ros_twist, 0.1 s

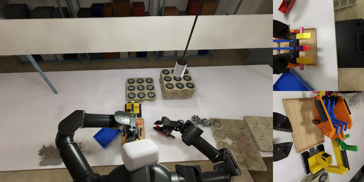R 416 -156 237, 39 60 -70, 92 -34 22, 24. L 320 25 260, 5 -2 -100, 7 100 -2, 30. Camera -57 16 1258, 64 -3 -77, -5 -100 0

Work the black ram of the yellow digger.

right_twist: {linear: {x: 0.000, y: 0.000, z: 0.000}, angular: {x: 0.00, y: 0.00, z: 0.00}}
right_gripper: {position: 0.024}
left_twist: {linear: {x: 0.097, y: -0.087, z: 0.029}, angular: {x: -0.29, y: -0.39, z: -0.30}}
left_gripper: {position: 0.030}
